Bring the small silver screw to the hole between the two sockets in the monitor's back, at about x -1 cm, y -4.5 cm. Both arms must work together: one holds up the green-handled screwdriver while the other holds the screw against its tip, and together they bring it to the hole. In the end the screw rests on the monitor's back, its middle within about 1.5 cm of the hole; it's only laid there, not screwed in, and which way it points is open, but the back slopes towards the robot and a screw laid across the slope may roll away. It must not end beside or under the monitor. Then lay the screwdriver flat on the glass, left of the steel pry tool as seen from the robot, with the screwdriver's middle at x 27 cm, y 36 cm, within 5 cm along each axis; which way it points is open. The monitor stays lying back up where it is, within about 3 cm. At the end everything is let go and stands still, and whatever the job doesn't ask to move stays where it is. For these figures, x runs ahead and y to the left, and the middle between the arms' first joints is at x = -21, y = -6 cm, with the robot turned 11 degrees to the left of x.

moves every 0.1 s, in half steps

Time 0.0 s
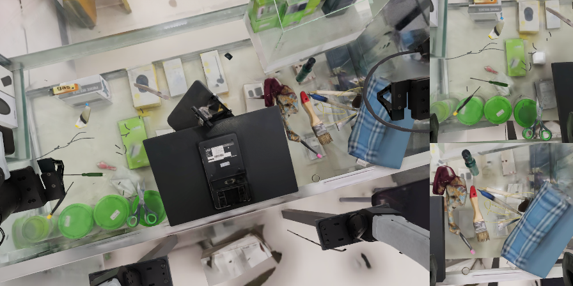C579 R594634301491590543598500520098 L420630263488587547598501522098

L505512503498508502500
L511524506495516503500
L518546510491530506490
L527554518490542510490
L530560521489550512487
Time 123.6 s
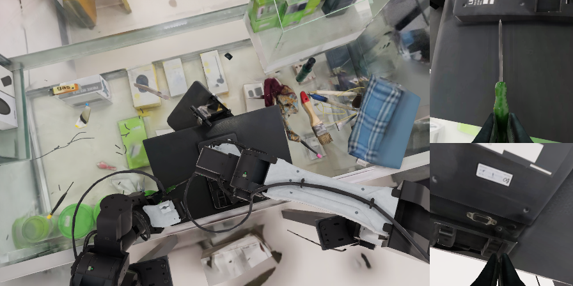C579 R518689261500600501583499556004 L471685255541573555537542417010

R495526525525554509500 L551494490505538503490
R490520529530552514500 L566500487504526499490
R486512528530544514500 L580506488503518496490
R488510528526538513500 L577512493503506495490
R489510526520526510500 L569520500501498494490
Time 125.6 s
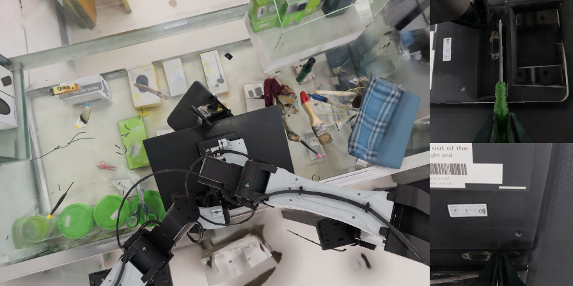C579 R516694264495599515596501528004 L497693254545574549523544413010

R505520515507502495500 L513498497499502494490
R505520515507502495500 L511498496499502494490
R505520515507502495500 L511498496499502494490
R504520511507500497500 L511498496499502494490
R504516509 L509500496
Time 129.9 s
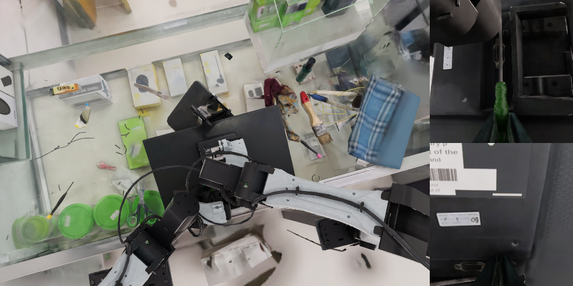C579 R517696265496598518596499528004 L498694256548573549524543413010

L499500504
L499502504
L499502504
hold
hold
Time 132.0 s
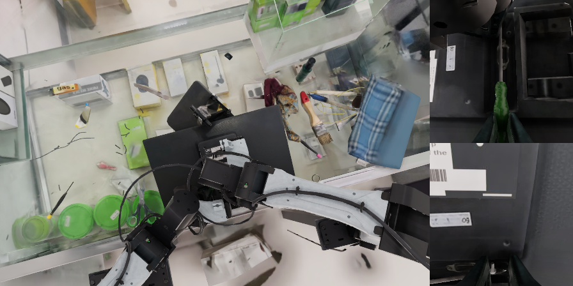C579 R518696266498598519596496527018 L499694257548573549524543413010

R486498497
R486498497
R486498497
R486498499
R486498499
R486498497
R486498497
R486498497
R486498499
R486498497
R486498497
R486498497
R488498500
R486498499
R486498497
R490498498
R494496499
R494494499497500505500
R494490499495500505500
R495488497493500505500
R495486497491500502500
R494482499489500502500
R494480499489500502500
R495476497482498500500
R497472495476498497500
R497470495469498494500
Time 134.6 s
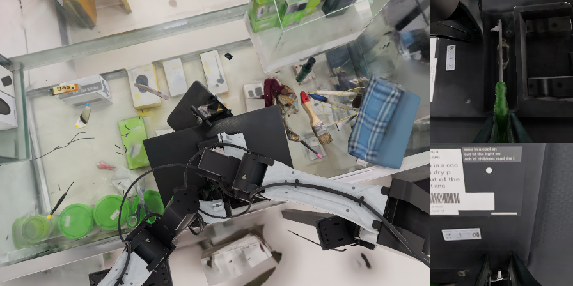C579 R516694269497599516597499526018 L499694257548573549524543413010

R502470492467496491500
R508476483471496492500
R513482476477494493500
R516484473483496494500
R511484478486496497500
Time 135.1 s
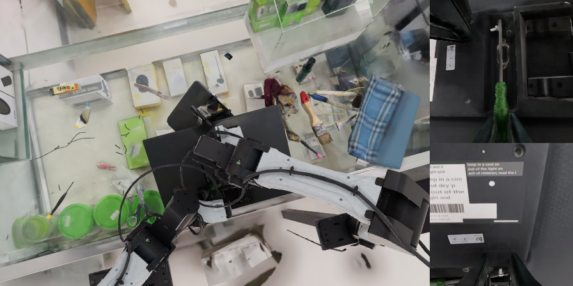C579 R516693269499600507596499526018 L498694257548573549524543413010

R508484481488498498500
R506484483488498498500
R505486487490498498500
R502488490494498499500
R503496495
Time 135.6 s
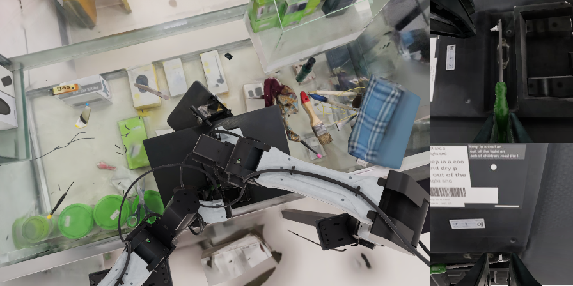C579 R516691267501600502596499528018 L498694257548573549524543413010

R502498498
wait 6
L500500498
hold
L501500496
hold
hold
L501500496
L501500494
L501500494
L499500496
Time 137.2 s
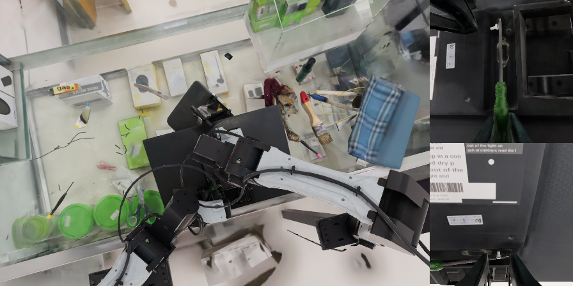C579 R517691267501600501596499528018 L498694257548573549524543413010

L501500496
hold
hold
hold
L501500496
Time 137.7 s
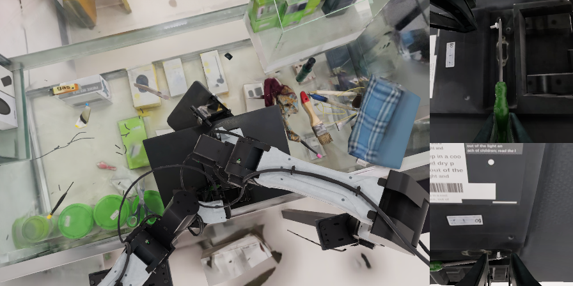C579 R517691267501600502596499528018 L498694257547573549524543413010

L503500496
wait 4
L502500500
L502498502
L501498504
L501498506
L500498508
L500498508
L502498509
L502496511
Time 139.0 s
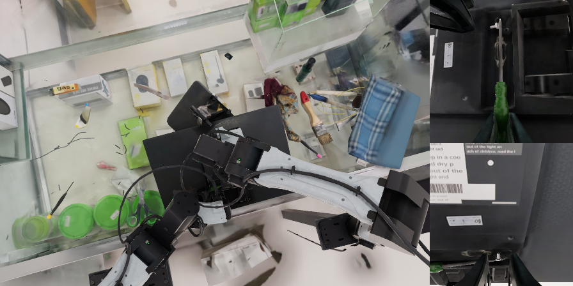C579 R517691267501600502596498528018 L498695256548573549524543413010

L500496512
L499496514
L499496514
L499494516
L499494516
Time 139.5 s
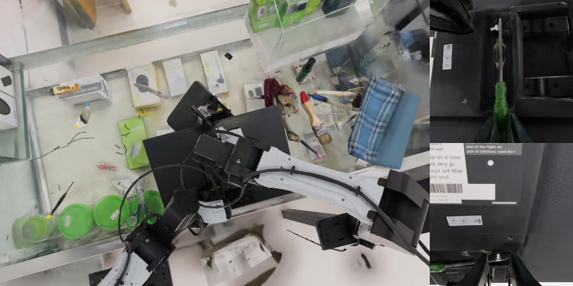C579 R517691267501600502596498528018 L499695256549573548524542412010

L498494518
L496494518
L496492518
L496492518
L496492520
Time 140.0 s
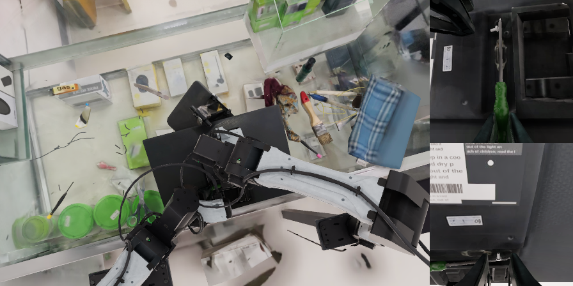C579 R517691267501600502596498528018 L499695257549573547523541412010

L496492520
L496492520
L494492517
L494492517
L494492517
L494492517
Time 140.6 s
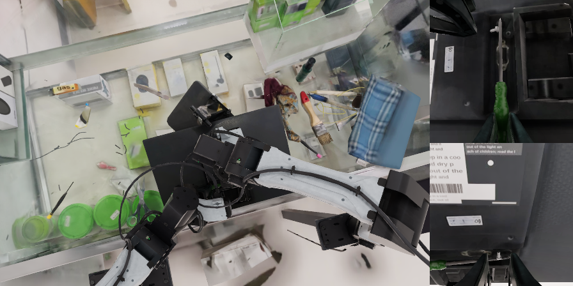C579 R517691267501600502596498528018 L499695258549573547523541412010

L495492515
L498494512
L499496506
L499496504
L499496504
L501496504
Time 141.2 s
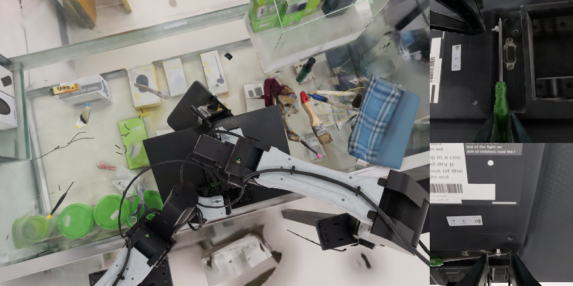C579 R517691267501600502596498528018 L498694259548573548523542412010

L502498502
L502498502
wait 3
L502498500
hold
L502498498
hold
L502500498
L505500497
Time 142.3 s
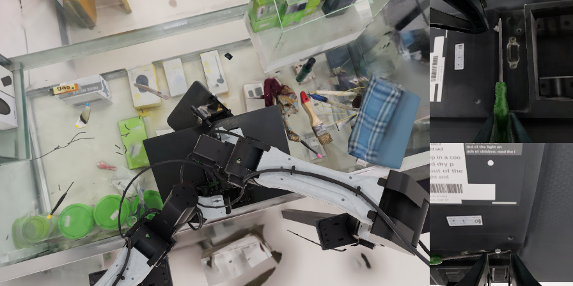C579 R517691267501600502596498528018 L498694259548573549524543413010

L505500495
L505500495
L503500496
L503500495
L503500495
L503502495
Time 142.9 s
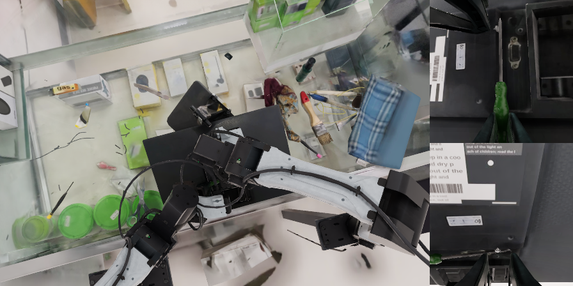C579 R517691267501600502596498528018 L498694259547573550524544413010

L503502495
L504502493
L504502493
L504502493
L501502494
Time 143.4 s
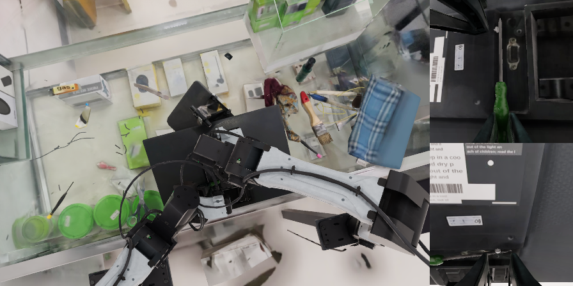C579 R517691267501600502596498528018 L498694259547573550524543413010

L501502496
L501502496
L501500496
L501502496
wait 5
L500500498
hold
hold
L500500498
hold
L500500498
